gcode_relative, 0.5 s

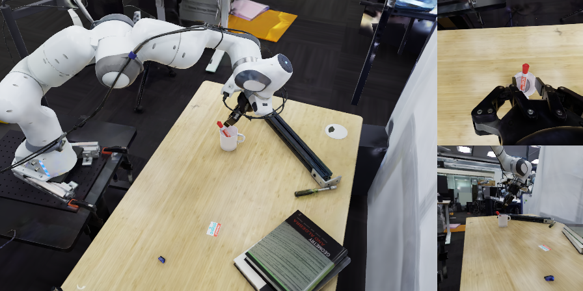R 573 274 148, -51 10 -85, 21 98 -1, 44. Camera 756 -743 1061, -15 69 -71, 98 21 0

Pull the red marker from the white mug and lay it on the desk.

G91 G1 X-0.5 Y1.0 Z0.4 A0.1 B0.2 C0.4 S43.9
